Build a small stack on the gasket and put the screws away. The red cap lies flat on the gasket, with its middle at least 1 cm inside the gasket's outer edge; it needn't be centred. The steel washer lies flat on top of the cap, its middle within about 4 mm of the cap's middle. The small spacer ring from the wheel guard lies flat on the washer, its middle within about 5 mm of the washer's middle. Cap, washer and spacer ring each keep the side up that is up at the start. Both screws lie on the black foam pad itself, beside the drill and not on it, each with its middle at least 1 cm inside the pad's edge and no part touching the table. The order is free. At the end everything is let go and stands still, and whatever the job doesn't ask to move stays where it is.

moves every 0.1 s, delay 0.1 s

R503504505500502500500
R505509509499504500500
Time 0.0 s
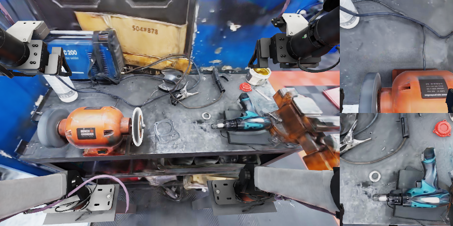C555 R572564336497586550600500506090 L424568327499588547600500503090

R513521523498510500500
R520531535498516500500
R529542550497526500500
R535547559498534499500
R539548566499541499494
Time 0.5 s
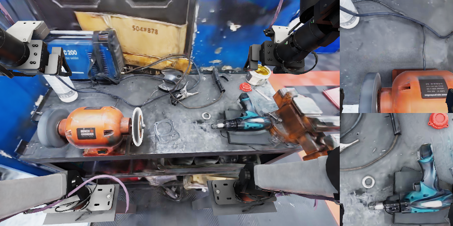C555 R577576345503590543600501491090 L424568327499588547600500503090

R540548567499545499494
R541547566500548499493
R540542567502550499500
R540542563503550499500
R540545558502549500500
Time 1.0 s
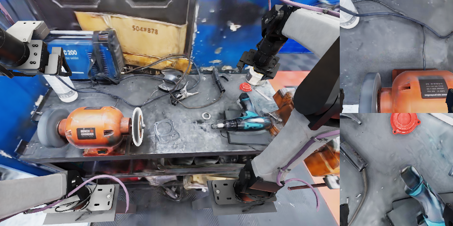C555 R591600369521594526581498442081 L424568327499588547600500503090

R538547548501544501500
R536549537499540501500
R531543522498532501500
R526537515497525500500
R518526504497516499500
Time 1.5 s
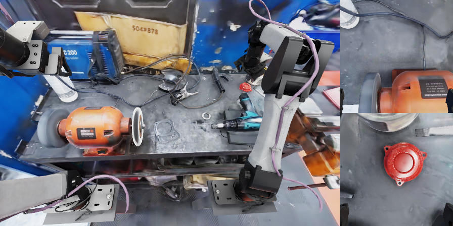C555 R603621390528595515546500411081 L424568327499588547600500503090

R514518500498510499500
R509510494497506498500
R508506495498504498500
R507506495497503498500
R506506496497502498500
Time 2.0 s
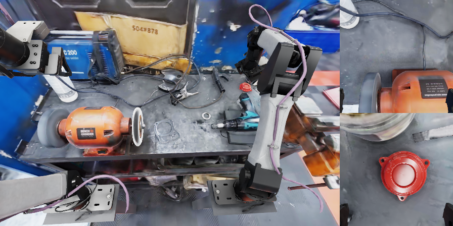C555 R606626391528595512538501407081 L424568327499588547600500503090

R506506496497502498500
R506505496497502498500
R505504496498502498500
R504501496
R503499498
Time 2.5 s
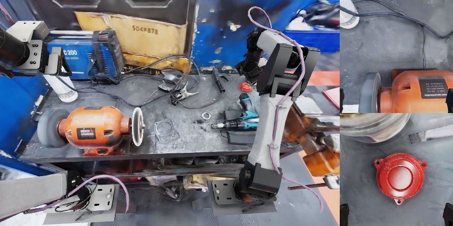C555 R607627391529595510536499407081 L424568327499588547600500503090

hold
hold
hold
hold
R501507499
R503515500500499499500
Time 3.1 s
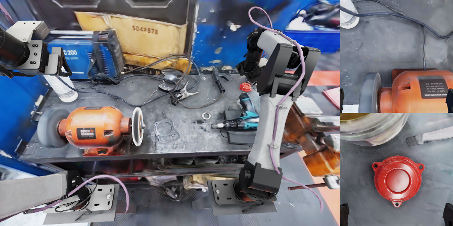C555 R608627390530595509536498407081 L424568327499588547600500503090

R506524501501499498500
R508528505503499496500
R509523508504499496500
R509517511505499497500
R509513512504499498500
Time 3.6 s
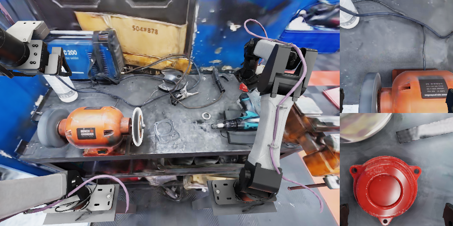C555 R609636388532595507535496406081 L424568327499588547600500503090

R507516509503498499500
R504515506
R502511505
R501507505
R500506504
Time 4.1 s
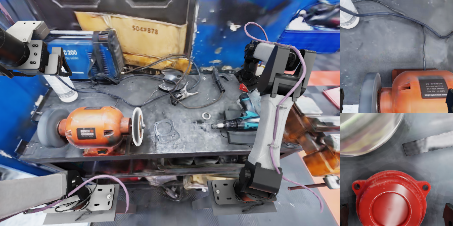C555 R611639390533594510534498406081 L424568327499588547600500503090

R500506503
R500506502
R499506501
R499504500
R499502500
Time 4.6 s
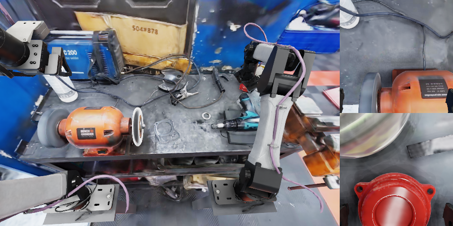C555 R612640391533594511536498407081 L424568327499588547600500503090

hold
hold
R499500500500500500469
R499500500500500500469
R499500500500501500484
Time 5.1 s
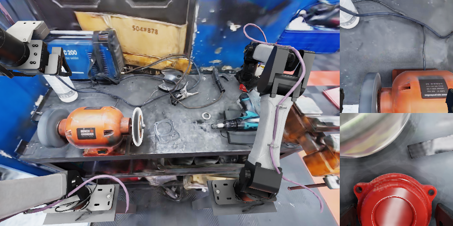C555 R612641391533594511536498407065 L424568327499588547600500503090

R499500500499501500487
R499500500499500500487
R499500500499500500487
hold
hold
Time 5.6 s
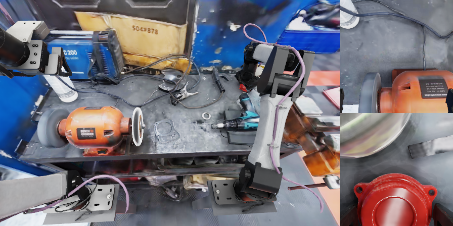C555 R612641391533594511536498407063 L424568327499588547600500503090

hold
hold
hold
R500493499
R500486499
R495472498501498500490
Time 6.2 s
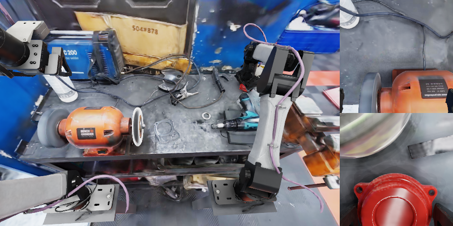C555 R611641391533594510536497407063 L424568327499588547600500503090

R491458498502496500490
R473444492503490500490
R455429488504483499490
R435425479506476500490
R425430474508472500490
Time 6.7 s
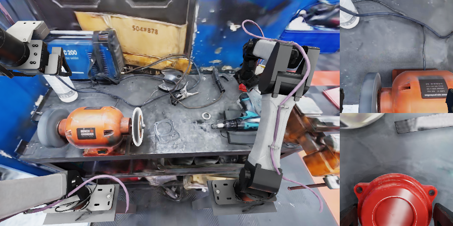C555 R604633385532595507543492410063 L424568327499588547600500503090

R424448466507470501490
R428463464507469501490
R430473463508468502490
R430477463509467503490
R429479463510466503490
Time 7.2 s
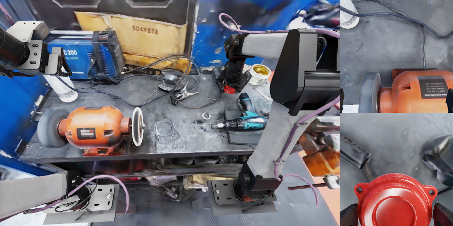C555 R575621366526595515574490433063 L424568327499588547600500503090

R428481463510465504490
R428486462509465504490
R429491460508466505490
R429496458508467505490
R430500457507468506490
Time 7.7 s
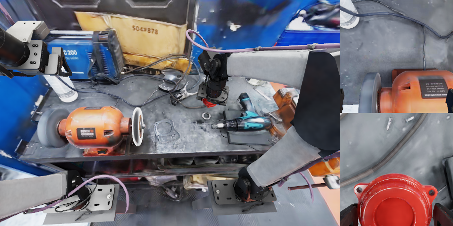C555 R547621346516595526596492472063 L424568327499588547600500503090

R430503457507470507490
R430506457507471507490
R433510460507475508490
R437513462506479508490
R448514472506485509490
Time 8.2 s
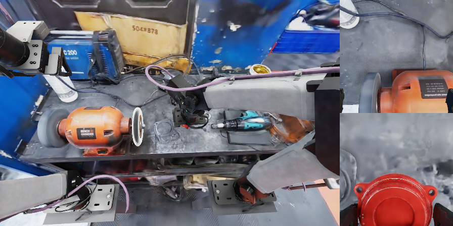C555 R521628325503595530599492514063 L424568327499588547600500503090

R457517479505490508490
R472517489504496507490
R480514496504499506490
R487509502505501507490
R489507503505501506490
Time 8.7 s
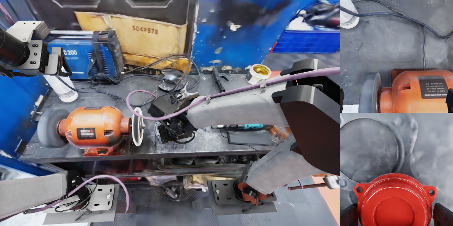C555 R510637317497595530596495526063 L424568327499588547600500503090

R491505503504501506490
R492504503504500505490
R493501503504500505490
R495500502503500504490
R496499500502500503490
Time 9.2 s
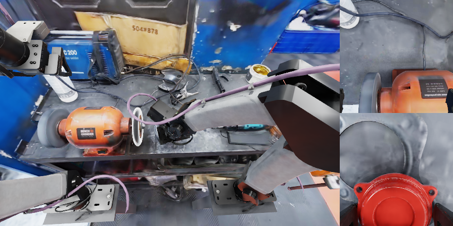C555 R508640318495594533597496525063 L424568327499588547600500503090

R497499499502500503490
R498499499501500503514
R498499499501499502513
R498499498501499502511
R497498499
